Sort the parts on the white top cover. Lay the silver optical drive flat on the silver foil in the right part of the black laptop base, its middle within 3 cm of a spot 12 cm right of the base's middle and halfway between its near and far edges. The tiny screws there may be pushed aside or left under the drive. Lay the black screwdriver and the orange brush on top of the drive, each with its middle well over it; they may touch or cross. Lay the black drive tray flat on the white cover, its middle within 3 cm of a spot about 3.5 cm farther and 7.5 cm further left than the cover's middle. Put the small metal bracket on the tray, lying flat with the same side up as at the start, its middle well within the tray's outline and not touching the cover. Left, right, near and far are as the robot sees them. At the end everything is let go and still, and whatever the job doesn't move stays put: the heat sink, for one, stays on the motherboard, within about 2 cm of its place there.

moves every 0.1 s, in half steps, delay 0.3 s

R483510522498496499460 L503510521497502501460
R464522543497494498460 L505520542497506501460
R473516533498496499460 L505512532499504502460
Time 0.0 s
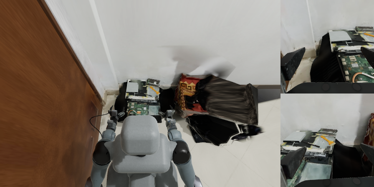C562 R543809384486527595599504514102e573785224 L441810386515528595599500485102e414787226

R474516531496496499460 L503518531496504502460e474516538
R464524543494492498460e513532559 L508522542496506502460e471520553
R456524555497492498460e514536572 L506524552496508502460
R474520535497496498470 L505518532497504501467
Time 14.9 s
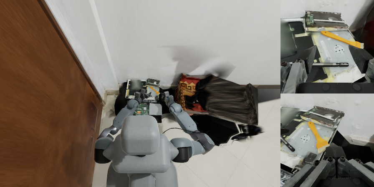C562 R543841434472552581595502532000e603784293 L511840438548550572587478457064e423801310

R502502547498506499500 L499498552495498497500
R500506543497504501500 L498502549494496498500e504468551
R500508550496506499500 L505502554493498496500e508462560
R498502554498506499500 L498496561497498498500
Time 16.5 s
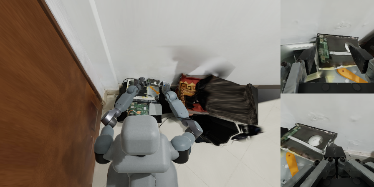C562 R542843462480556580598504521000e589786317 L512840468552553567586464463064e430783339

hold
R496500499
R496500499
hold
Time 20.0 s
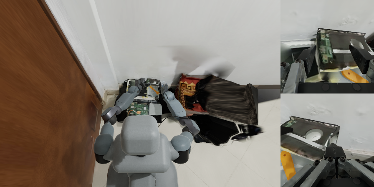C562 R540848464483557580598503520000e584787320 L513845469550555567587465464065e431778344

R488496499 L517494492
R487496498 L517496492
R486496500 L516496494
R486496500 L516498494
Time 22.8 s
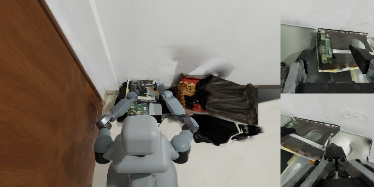C562 R522847463463554575590503543000e583784325 L495845463531552579593467486066e419787332

R422502494503472502500 L457490471505478496500
R430506494502476501500 L463492473504480498500
R430506494500476500500 L465492474504482498500
R430504494503476499500 L465492477504482498500
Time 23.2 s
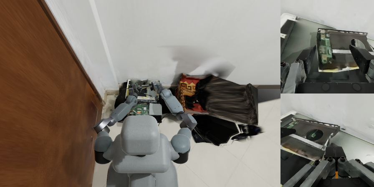C562 R509847463449552569581502558000e579782330 L482845458516550585594467502066e415791324

R435504493503478499500 L468494479504484498500
R458508491500484500500 L487492487502490497500
R474518492500492500500 L502502494
R481528492500494500500 L507512497504500498500
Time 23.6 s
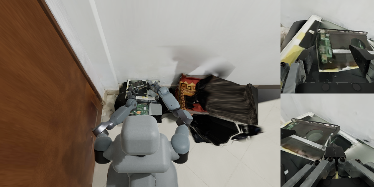C562 R496847463439551561571500571000e572779337 L471846453501549587593467517066e413794318

R491524492 L503510495
R502512497 L503502492
R509504501 L498494492e483494500
R512502503 L493494493e481494499
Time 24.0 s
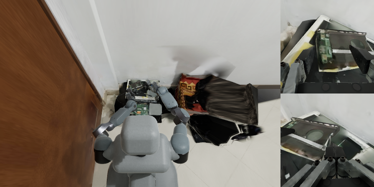C562 R493849463436550558567500575000e568778340 L468847452498547588592466521066e413795316

R517502504 L491494496
R522498507 L486490496
R526494508 L480490494
R525496510 L482494495
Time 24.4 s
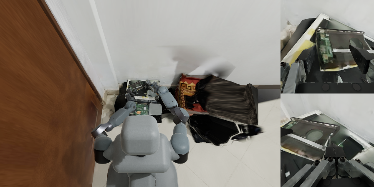C562 R493849463434550556565500576000e567777341 L468847450500547588592465519065e411795315

R520502506 L484500499
R517506504 L488504499
R517506504 L488504499
R518506505 L488504499
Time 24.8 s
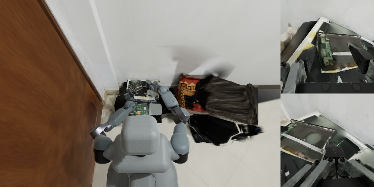C562 R494848464434550556565500576000e568776341 L467845450500547588592465518065e409794315

R518506505 L487504498
R518506505 L487504498
R517506504 L488504499
R517506504 L488504499
R514504504 L488504499
R514504504 L488504499
R514504504 L488504499
R514504504 L490504501
R514504504 L491504499
R514504504 L494502498
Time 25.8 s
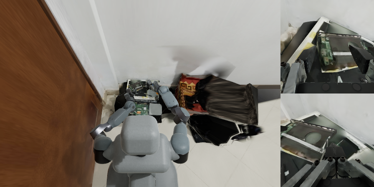C562 R494848464434550556565500576000e568776341 L467845450500547588592465518065e409794315

R511504502 L496502499
R506502502
hold
hold
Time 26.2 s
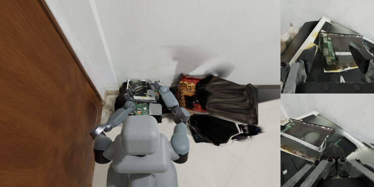C562 R495848464434550556565500576000e568776341 L466845449500547588592465519065e408794314

hold
R503490495 L492480490503486502500
R505478489 L487458479508472503500
R505474479498496499500 L499454458512470501500
R500476471498494499500 L492462444513470502500
R498486482 L499484458507484500500
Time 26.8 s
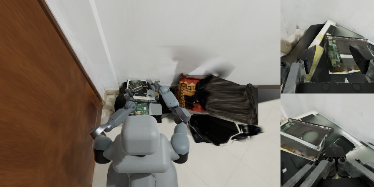C562 R497847464435551557566500575000e570776340 L463843448491545589591467526065e410795314

R502494472498492496526 L501484460506484499500
R509498458494486494526 L480474448509472501500
R510498468496490495520 L499486456506482499500
R505498472498492496505 L496486456504486501500
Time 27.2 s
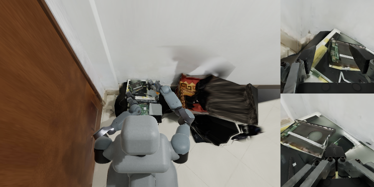C562 R498843460434552554564500577003e576776337 L460836440474538589585466540065e415799310

R504498462498488496500 L479476445508480503500
R511504462497488493500 L489478442509482501500
R510504463497488493500 L486482442504488501500e518520452
R506500463496488495500 L481480439502490501500e514522437
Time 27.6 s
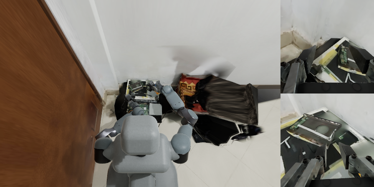C562 R500843453432556548558500581026e582775336 L455831430459533585578465552065e418801306

R509500465496490495500 L474482434502490501500
R504500476498492496500 L488486461
R502500475498492496500 L485486461499500502500e502510443
R507500468496490495500 L478480447498504503500e494510419
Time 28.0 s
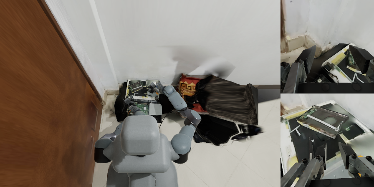C562 R503843446431560542552500586026e587773334 L450827418450529582574465558065e420804297

R510502463496488495500 L473484433494504501500
R506500477498492496500 L479484459
R503500481499494497500 L482482462498504499500e497500436
R502500479498494496500 L478482454496506502500e499500420
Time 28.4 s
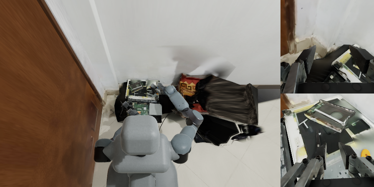C562 R505844440431563536546500589026e590771333 L446824408449529581575468558065e418806285

R505502479498494496500 L477488448
R502500482498494499500 L481484463499504502500
R502500487 L488488475e501494452
R502500489498496499500 L492492480497504501500e515498450
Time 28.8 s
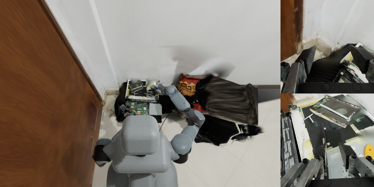C562 R506844436431565532543500590026e592770332 L442821399452530582577471556065e415805273

R501500488 L491496477
R502502489499498497500 L491492482
R502502489 L493494486
R499502490498496499500 L495494487499502502500e510496468
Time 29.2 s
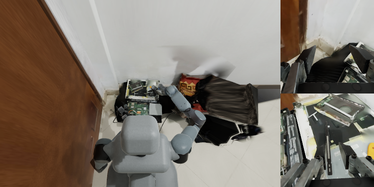C562 R507844434431566530540501592026e593769332 L439819394453530583579472555065e414804264

R501504488 L493494488e512496465
R501502491 L493496486
R500502493499498497500 L495494489
R499502494 L499496494
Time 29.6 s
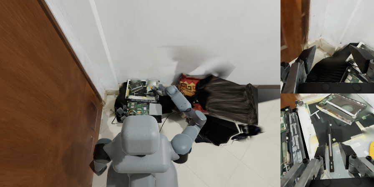C562 R508844433431567529539501592026e594769331 L438817391454530583580474554065e414803260

hold
hold
hold
hold
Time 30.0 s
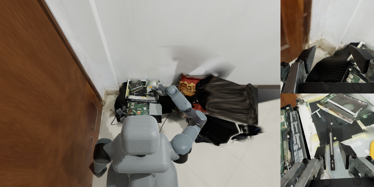C562 R508844432432567528538500592026e594768331 L437817389454531583580473554065e414803257

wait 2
R485512504
R470524509501498503500
R472532505
R491538503
R500530500
R498518499
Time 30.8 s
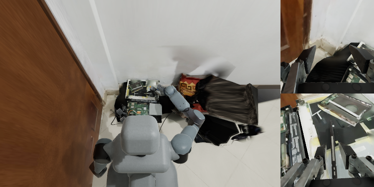C562 R504846433431566527537500593026e592770333 L437817389454531583580473554065e414803257

R500506500
R501506498
R501506498498500499475
R501508498498500499475
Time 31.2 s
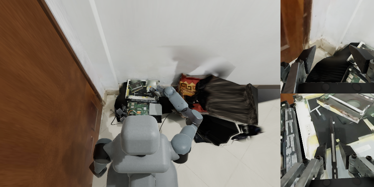C562 R503850433430566527537501593026e589771334 L437817389454531583580473554065e414803257

R501506498499500497485
R501506498501500498492
R501502498500500500492
R502498497498500499492
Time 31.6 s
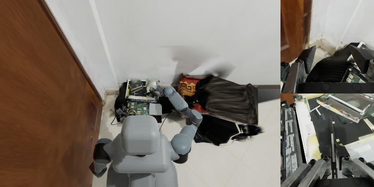C562 R503850433431567527537501593010e589771334 L437817389454531583580473554065e414803257

R501488498
R500478500
R497462501
R497452501
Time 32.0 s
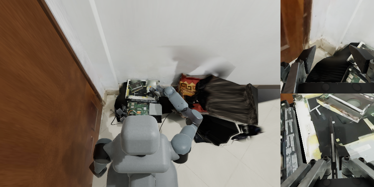C562 R503850433431567527537501593010e589771334 L437817389454531583580473554065e414803257

R496464502
R494486501
R498498499
hold
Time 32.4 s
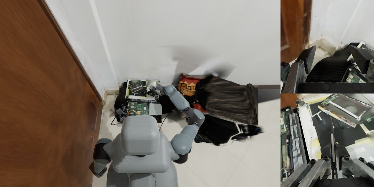C562 R504844433432568527537501593010e592769333 L437817389454531583580473554065e414803257

hold
R512500472502506501492
R522500445502510501492
R514502451
R504494452501504503492
R517492446503510502492
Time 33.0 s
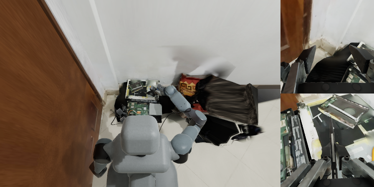C562 R506843430432567530540500592010e596769330 L437817389454531583580473554065e414803257

R528502430502510501492
R509498448
R509496451502506501492
R519494443502510501492
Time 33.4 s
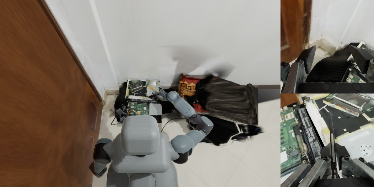C562 R511843419434567535546499589010e605769319 L437817389454531583580473554065e414803257

R525500427502510501492
R511496452
R511496452502504501492
R520494446502510501492
